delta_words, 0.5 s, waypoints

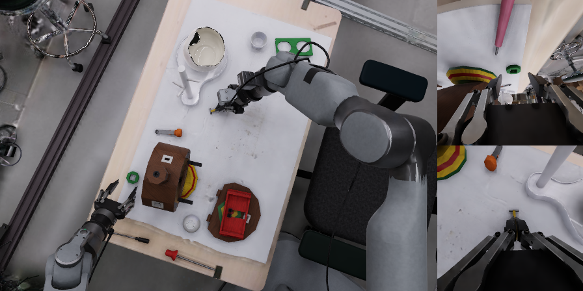R 2 1025 259, -55 83 -10, -19 0 98, 5. L -277 1001 12, 24 70 67, -94 0 34, 56. Camera 1037, 1 99 13, 100 -1 0

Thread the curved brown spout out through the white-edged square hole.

R left 1 up 17 close 5 L tipaway 0 open 1
